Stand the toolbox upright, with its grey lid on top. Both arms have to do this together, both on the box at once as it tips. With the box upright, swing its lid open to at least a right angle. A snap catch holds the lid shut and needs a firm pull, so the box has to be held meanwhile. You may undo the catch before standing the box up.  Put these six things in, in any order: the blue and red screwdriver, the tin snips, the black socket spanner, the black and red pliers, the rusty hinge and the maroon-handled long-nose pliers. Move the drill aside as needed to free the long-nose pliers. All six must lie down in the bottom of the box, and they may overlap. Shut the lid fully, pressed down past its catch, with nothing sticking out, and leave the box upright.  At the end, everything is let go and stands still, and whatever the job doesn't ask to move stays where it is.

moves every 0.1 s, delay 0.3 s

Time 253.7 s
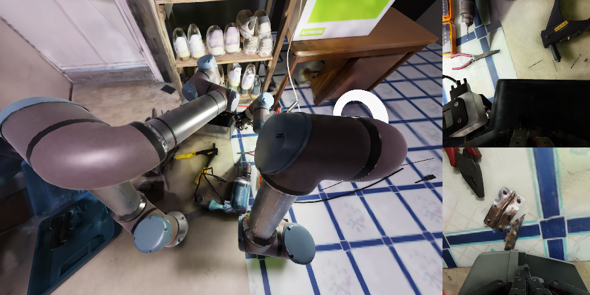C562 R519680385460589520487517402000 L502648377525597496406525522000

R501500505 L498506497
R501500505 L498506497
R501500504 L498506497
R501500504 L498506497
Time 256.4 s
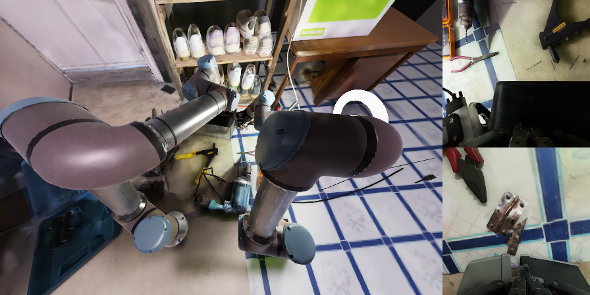C562 R521680386460590517485512402000 L501648376524597495406525524000

R498501500 L500501500500497500500
hold
hold
hold
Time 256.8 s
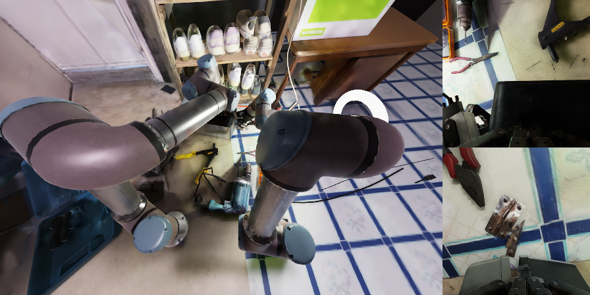C562 R521679386460590516483510402000 L501648376524597495406525525000

hold
hold
hold
R502500499498501500500 L500497500
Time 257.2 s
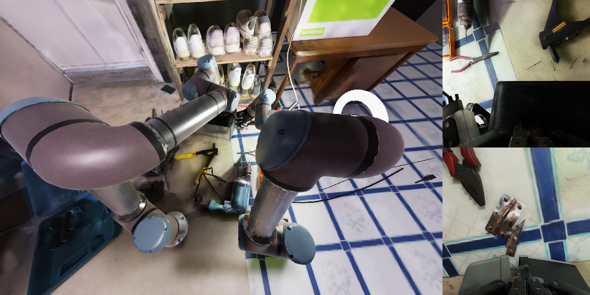C562 R521679386460590516484510402000 L501648376524597495406525524000

R504499498496503500500 L500494500
R504497496490506500500 L500490500501504500500
R504495496487508500500 L500485500502508500500
R503494495485509500500 L500483501503510499500
R502493494482511501500 L500482501504515499500
R500492493479512501500 L500482501505520499500
R500491492477513501500 L500482501506523499500
